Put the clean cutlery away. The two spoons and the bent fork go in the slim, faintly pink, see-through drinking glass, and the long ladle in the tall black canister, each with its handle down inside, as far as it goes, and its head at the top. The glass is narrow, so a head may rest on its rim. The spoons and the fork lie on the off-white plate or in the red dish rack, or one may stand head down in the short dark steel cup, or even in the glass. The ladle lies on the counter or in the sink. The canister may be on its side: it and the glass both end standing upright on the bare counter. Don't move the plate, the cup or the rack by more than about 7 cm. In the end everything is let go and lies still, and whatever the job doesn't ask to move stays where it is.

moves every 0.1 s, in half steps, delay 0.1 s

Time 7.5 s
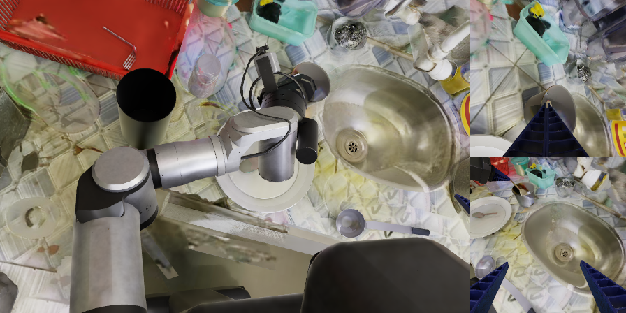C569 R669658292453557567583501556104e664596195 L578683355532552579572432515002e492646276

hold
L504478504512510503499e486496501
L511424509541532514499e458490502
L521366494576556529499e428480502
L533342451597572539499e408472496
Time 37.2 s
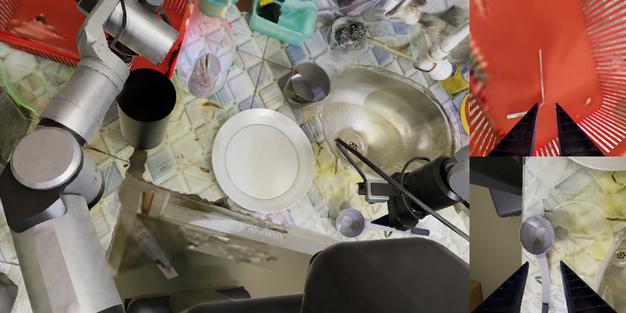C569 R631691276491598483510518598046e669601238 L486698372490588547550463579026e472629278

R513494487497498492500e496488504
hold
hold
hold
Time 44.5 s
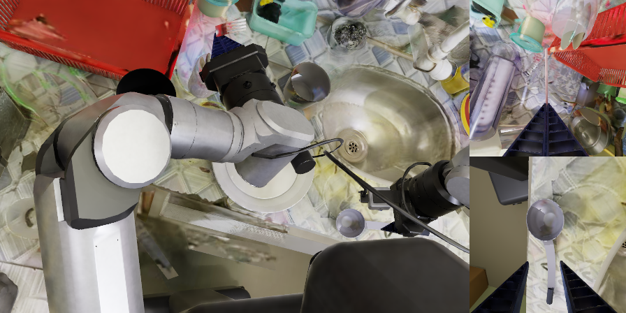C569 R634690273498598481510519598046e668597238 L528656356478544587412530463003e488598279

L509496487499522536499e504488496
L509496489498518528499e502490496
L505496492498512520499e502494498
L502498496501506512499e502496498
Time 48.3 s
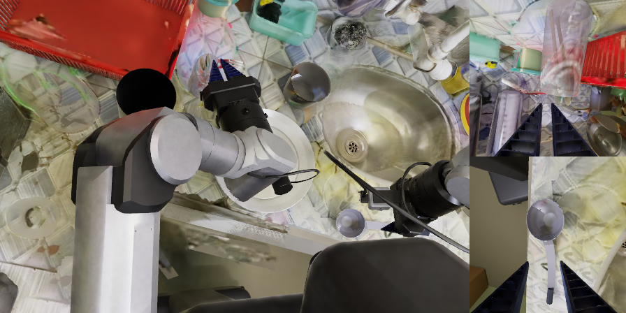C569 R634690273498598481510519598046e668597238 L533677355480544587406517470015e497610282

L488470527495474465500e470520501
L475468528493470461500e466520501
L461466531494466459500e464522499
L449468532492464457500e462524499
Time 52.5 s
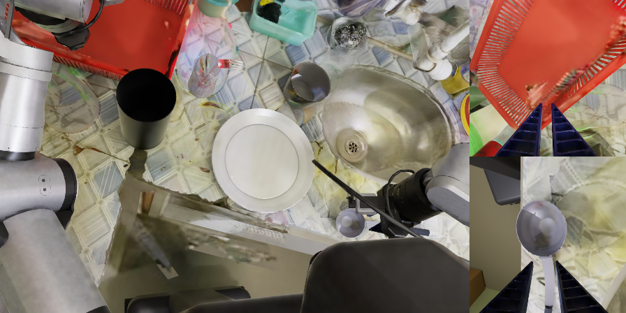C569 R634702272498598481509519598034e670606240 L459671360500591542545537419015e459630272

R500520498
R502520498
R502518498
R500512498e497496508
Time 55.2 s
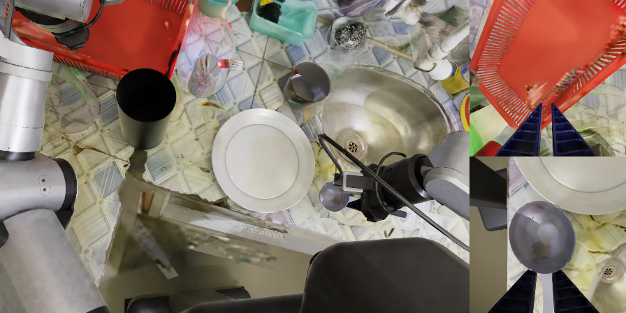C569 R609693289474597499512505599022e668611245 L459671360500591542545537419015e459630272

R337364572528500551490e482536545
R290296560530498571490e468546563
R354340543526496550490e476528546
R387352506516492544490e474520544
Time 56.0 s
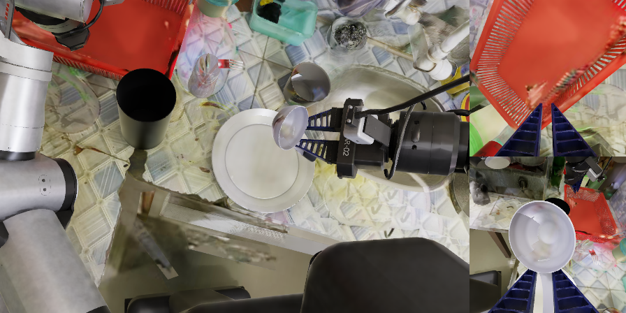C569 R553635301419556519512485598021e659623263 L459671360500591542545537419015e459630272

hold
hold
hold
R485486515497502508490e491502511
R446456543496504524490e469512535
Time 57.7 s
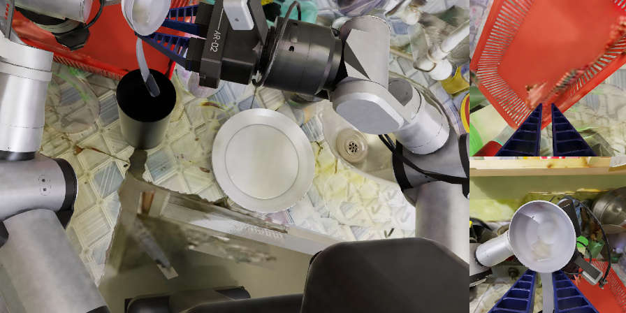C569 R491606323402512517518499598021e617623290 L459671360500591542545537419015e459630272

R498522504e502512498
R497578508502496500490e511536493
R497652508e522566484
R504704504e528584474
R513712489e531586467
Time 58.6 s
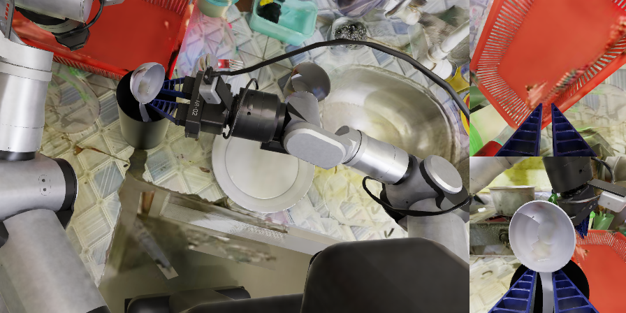C569 R494656322402511517517499599021e624644283 L459671360500591542545537419015e459630272

hold
hold
hold
R500500498502500500532
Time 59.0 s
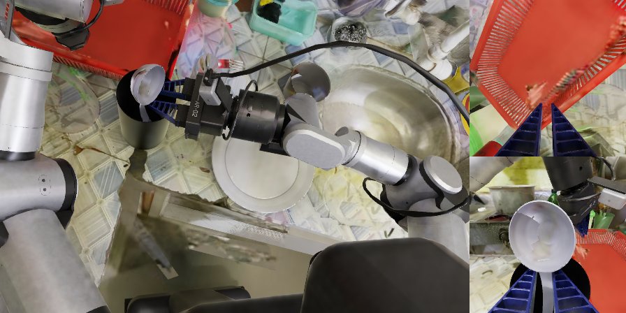C569 R494657322402511517517500599021e624644283 L459671360500591542545537419015e459630272

R500500500500500500532
R500500500500500498526
R500500500500500500506
hold
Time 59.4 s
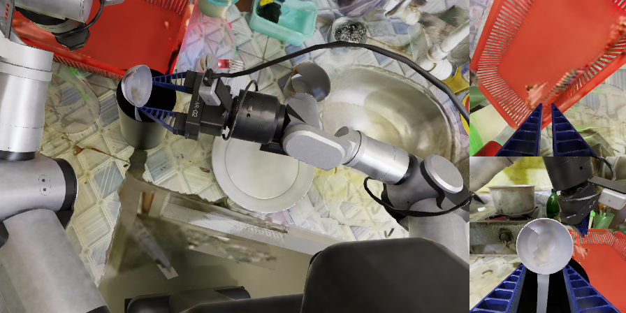C569 R494657322402511517517499599052e624643283 L459671360500591542545537419015e459630272

hold
hold
R500498500500500500532
R500500500500500500532
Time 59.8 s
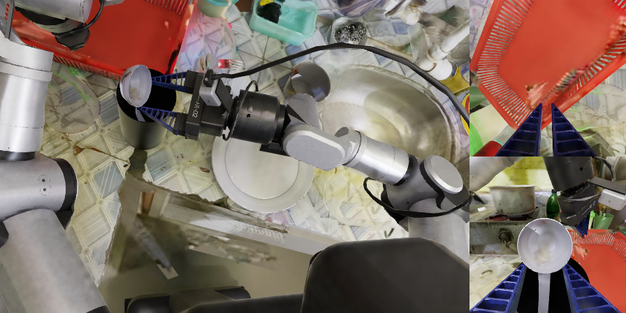C569 R494657322402511517517499599058e624644283 L459671360500591542545537419015e459630272

R500500500500500500520
hold
hold
hold
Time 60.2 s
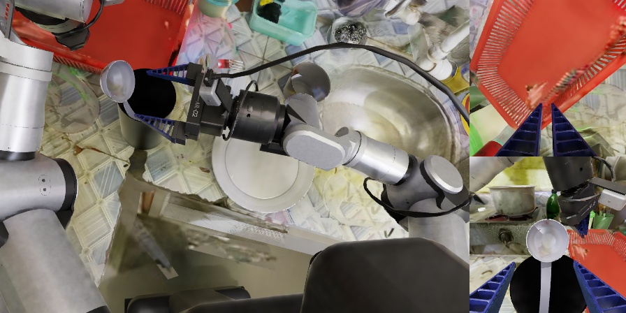C569 R494657322402511517517499599084e625644282 L459671360500591542545537419015e459630272

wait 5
R520494496e517506491
R569482488498500502500e556526463
R610476482e584538439
R598482483500502500500e571530442
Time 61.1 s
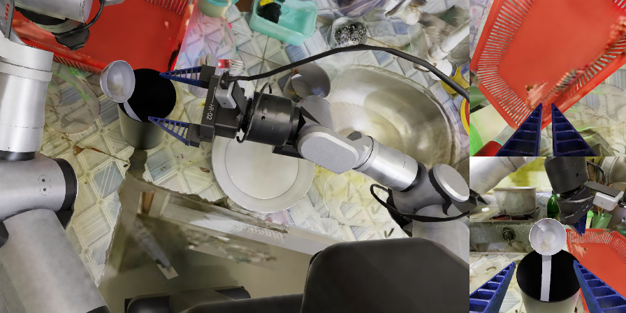C569 R503654320402511517517499599084e630646279 L459671360500591542545537419015e459630272

R545490490e533512473
R509498495
R500500498
hold
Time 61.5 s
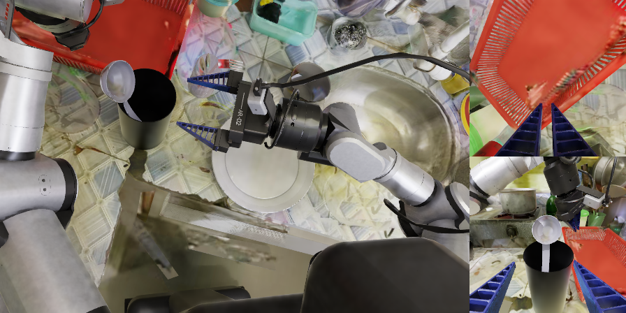C569 R512653319402511518518499598084e638649273 L459671360500591542545537419015e459630272

hold
hold
hold
hold
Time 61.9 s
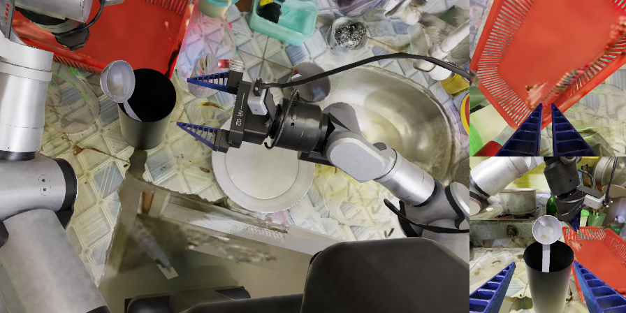C569 R512653319402511518518499598084e638649273 L459671360500591542545537419015e459630272

hold
hold
hold
hold
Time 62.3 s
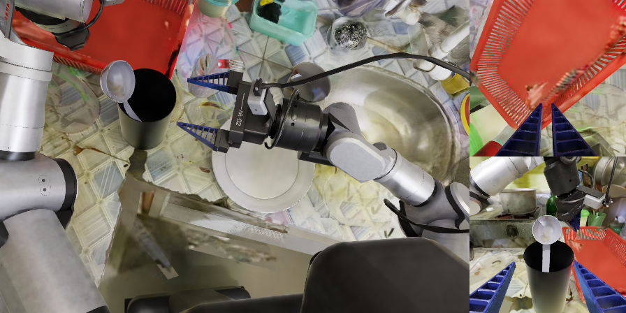C569 R512653319402511518518499598084e638649273 L459671360500591542545537419015e459630272

hold
hold
hold
hold
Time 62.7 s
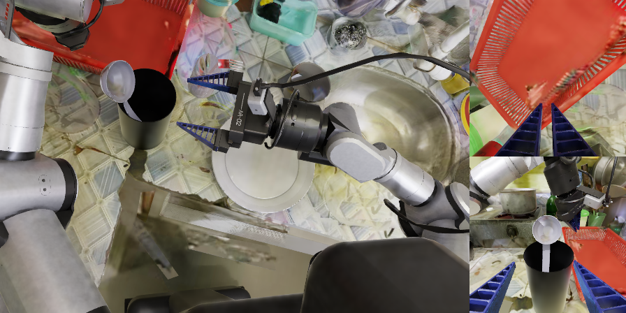C569 R512653319402511518518499598084e638649273 L459671360500591542545537419015e459630272

done
